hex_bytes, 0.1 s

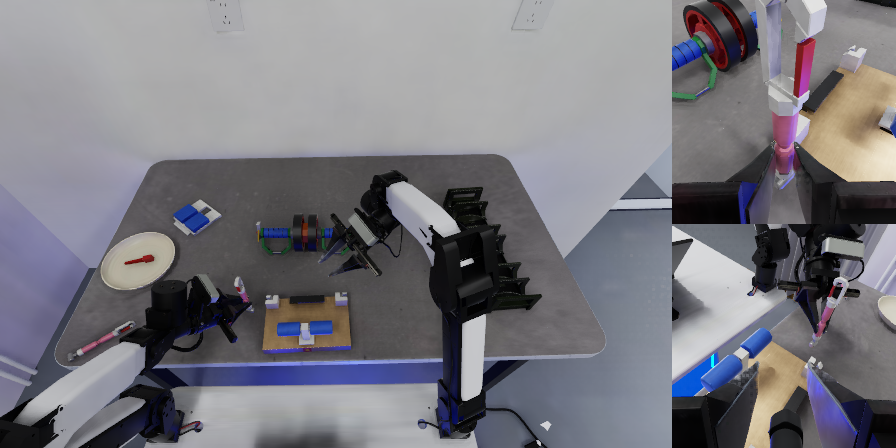R -18 608 392, -77 43 -46, -57 -16 81, 33. L -215 720 363, 66 50 56, 64 1 -77, 12. Camera 815, 0 76 64, 100 0 0

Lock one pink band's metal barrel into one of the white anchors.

8018048038008008009D17F97E082F84A7E57C7FFF
